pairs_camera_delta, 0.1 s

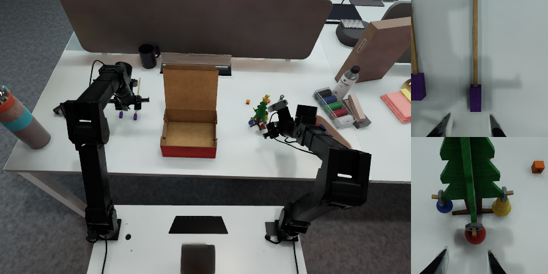R 260 -48 970, -36 -19 91, 89 -36 27, 32. L -311 -113 1032, -4 36 93, 100 -3 6, 30. Camera 871, 3 -54 -84

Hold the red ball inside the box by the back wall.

R: position x=+2 y=-3 z=+6 rotation rx=+3.2 ry=-1.8 rz=-1.2 grip=+1 | L: position x=+0 y=-2 z=-1 rotation rx=+0.4 ry=+0.3 rz=+0.0 grip=+1
